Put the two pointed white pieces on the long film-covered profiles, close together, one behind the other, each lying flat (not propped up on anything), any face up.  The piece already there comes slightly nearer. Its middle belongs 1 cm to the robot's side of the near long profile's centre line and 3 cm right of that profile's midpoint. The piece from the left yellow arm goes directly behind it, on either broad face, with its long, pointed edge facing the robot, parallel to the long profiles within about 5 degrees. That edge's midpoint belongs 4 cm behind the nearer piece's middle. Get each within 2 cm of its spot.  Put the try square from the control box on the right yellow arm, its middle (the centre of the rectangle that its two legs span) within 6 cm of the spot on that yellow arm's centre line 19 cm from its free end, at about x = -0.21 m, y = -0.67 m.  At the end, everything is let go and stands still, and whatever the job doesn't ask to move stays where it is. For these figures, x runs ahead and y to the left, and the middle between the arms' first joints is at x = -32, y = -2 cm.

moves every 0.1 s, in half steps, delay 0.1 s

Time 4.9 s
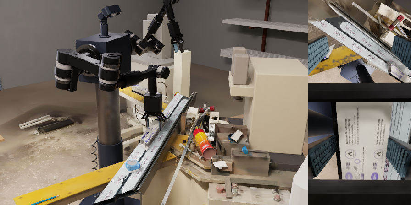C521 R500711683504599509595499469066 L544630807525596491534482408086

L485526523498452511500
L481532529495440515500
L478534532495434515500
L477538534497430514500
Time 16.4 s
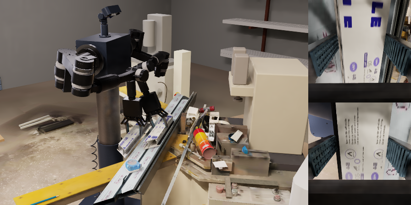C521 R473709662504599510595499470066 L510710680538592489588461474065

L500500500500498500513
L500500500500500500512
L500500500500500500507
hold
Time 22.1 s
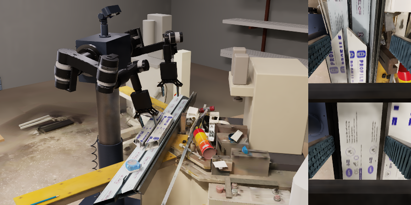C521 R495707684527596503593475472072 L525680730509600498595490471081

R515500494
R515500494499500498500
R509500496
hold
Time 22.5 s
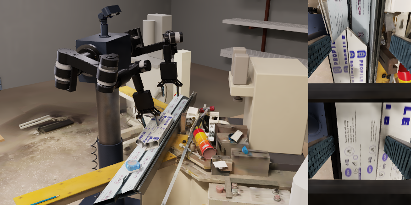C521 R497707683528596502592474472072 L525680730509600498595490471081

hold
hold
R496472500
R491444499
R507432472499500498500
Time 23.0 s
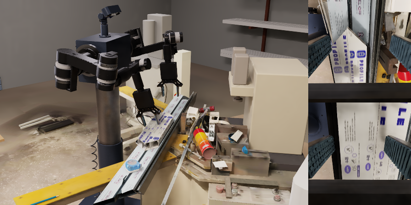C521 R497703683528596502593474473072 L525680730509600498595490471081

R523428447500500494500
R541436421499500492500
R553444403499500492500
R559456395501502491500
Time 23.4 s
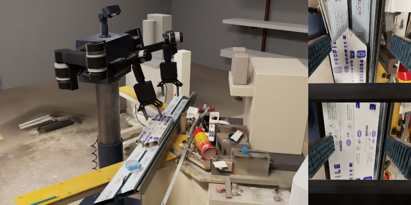C521 R503689671531595502592470474072 L525680730509600498595490471081

R560466392501500491500
R562480387499500492500
R564490386500502489500
R563500389500500489496
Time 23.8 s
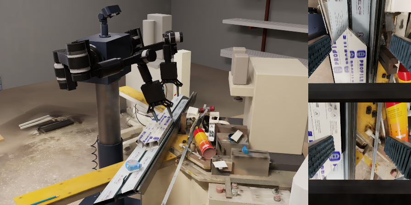C521 R516683648538592502590463476072 L525680730509600498595490471081

R562506387501500491500
R562510391501502491493
R562512391499502492500
R561514390499500492500
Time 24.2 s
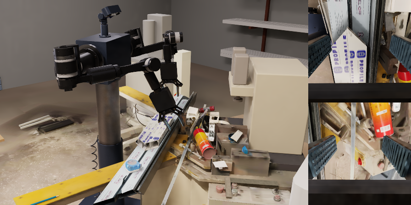C521 R530684624545589503587457477066 L525680730509600498595490471081

R562514391501500491500
R564516391501500491494
R567520394500500489494
R569532404501500491493
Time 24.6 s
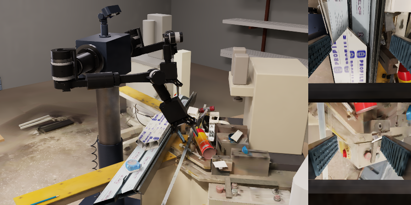C521 R544687601551586503584450479061 L525680730509600498595490471081

R573542409501500491500
R579558426501500491500
R582572444
R580580462501500497500
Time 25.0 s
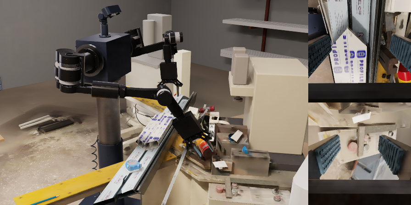C521 R561697582557582503581445480057 L525680730509600498595490471081

R576584476500500496500
R560572488
R548554491501500497500
R525528497
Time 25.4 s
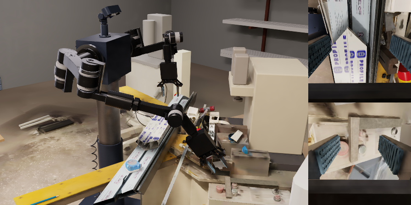C521 R576713576559581503580443481057 L525680730509600498595490471081

R506508504
hold
hold
hold
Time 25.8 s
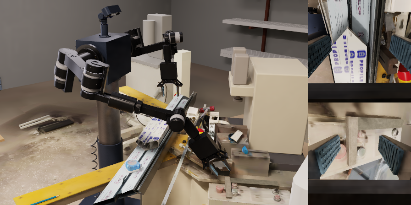C521 R577715577559581504580443481057 L525680730509600498595490471081

hold
R502526506500504500490
R505552509501508502490
R512558510501506502487
R521554505501504502495
R521542505501502502493
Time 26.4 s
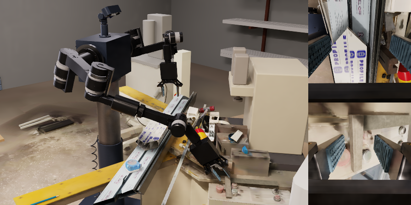C521 R580724577559581501579443477042 L525680730509600498595490471081

R519530506
R518526504
R517522504
R508512505
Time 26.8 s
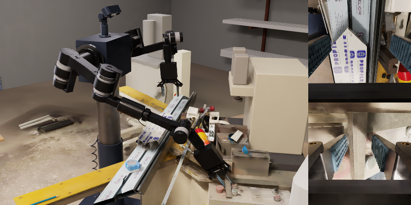C521 R584731577558581501579444477037 L525680730509600498595490471081

hold
R500502500500498500463
R500500500500498500463
R500500500500500500474
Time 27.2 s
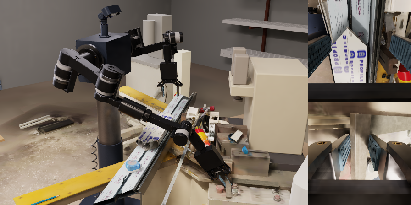C521 R584732578558581502579444476027 L525680730509600498595490471081

R500500500499500498474
R500500500499500498474
hold
hold
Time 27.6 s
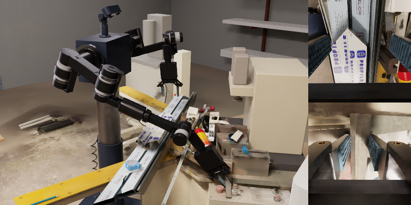C521 R584732578559581502579443476027 L525680730509600498595490471081

hold
hold
R499478498
R497456497
R491444493
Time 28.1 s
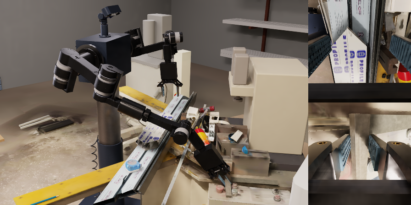C521 R584730579558581502579444477027 L525680730509600498595490471081

R483442489
R465426481
R449412477
R427410480498506501490
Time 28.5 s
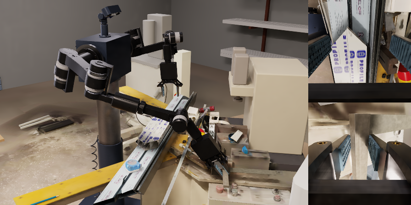C521 R578715577558581502579444477027 L525680730509600498595490471081

R411416480498512501490
R395432488498522501490
R388442493500532500490
R383452495497530499490
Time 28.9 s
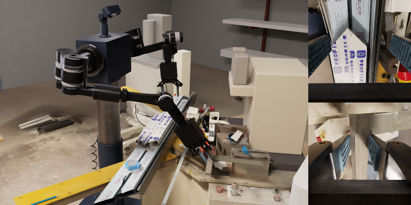C521 R558699575558582494575444465027 L525680730509600498595490471081

R380458500496530500490
R381466495497538503490
R384474498500542504490
R389480495498556507490
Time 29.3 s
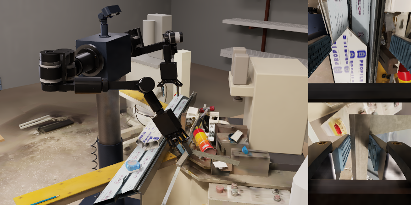C521 R532691575553582478564445446027 L525680730509600498595490471081

R393484493498570511490
R393488495498570511490
R389492495498570511490
R387494495499572513490
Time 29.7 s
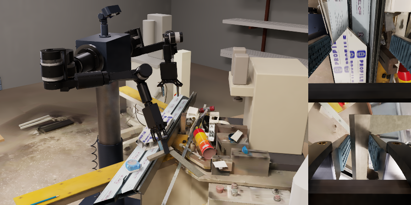C521 R508688574529585456531448420027 L525680730509600498595490471081

R386496498500572513490
R389496499500570513490
R388496497500572513490
R389498499500572513490
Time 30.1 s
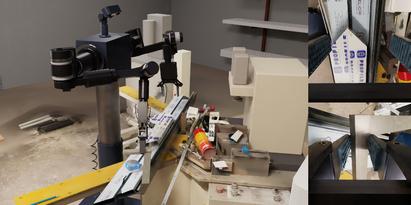C521 R483687573494586450488449415027 L525680730509600498595490471081

R389500499500572513490
R393508499500572513490
R395514499502572512490
R390530496503554507490
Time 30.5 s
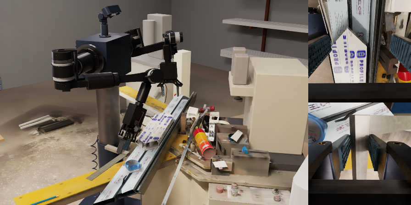C521 R460688573462585463448447433027 L525680730509600498595490471081

R382544493501538502490
R389554495500532500490
R397562494501532502490
R416552493499526503490
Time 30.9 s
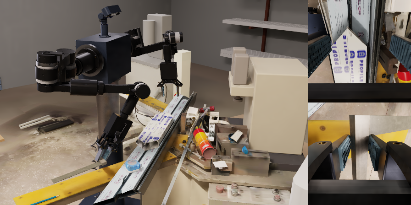C521 R437699572452584477431447450027 L525680730509600498595490471081

R434538495498520501490
R467520497500510500490
R491504499
hold
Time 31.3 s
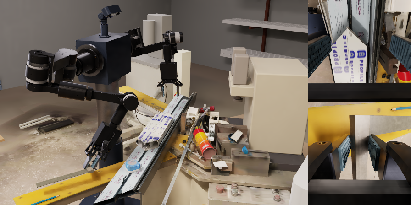C521 R426705571449584482426447459027 L525680730509600498595490471081

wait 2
R493524498
R487548499
R487544500
R492532501
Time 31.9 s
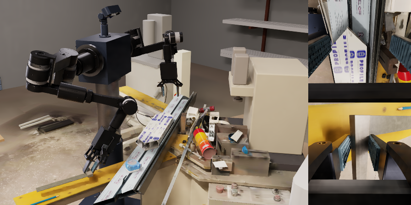C521 R425711571449584482426447458027 L525680730509600498595490471081

R496524501
R498520501
R498510501
hold
